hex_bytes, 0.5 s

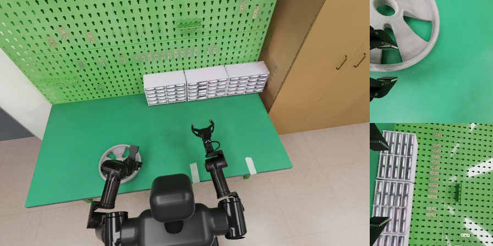R 71 1130 792, -21 -14 97, 98 -8 20, 107. L -362 1317 573, 3 86 51, 97 9 -21, 51. Camera 1390, -2 83 56, 100 3 0

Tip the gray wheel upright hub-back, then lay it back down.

8008008008008008000007E583289E84B7F879A878
